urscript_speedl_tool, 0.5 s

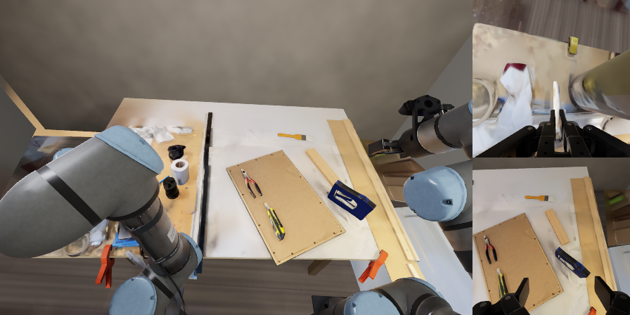R 446 470 437, 3 88 48, 100 -1 -5, 88. L -590 808 471, -33 94 10, -12 -15 98, 9. Camera 899, 2 75 66, 100 -3 0

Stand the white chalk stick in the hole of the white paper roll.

speedl(in_tool([0.000, 0.000, 0.000, 0.00, 0.00, 0.00]), a=5) # right
rq_move(0) # right
speedl(in_tool([0.011, 0.007, -0.042, 0.03, -0.33, -0.38]), a=5) # left
rq_move(255) # left
